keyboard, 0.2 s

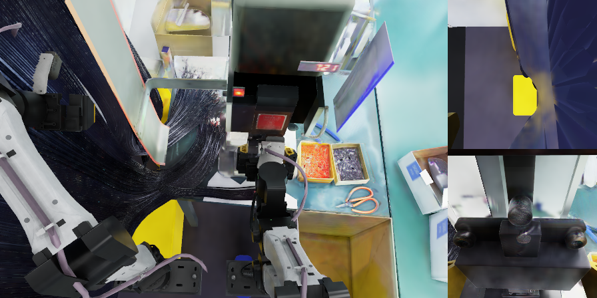R 102 731 326, 4 38 93, 100 1 -4, 86. L -314 513 308, 2 88 47, 100 0 -5, 94. Camera 898, 0 91 41, 100 0 0

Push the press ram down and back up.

R> r5 i1 x5
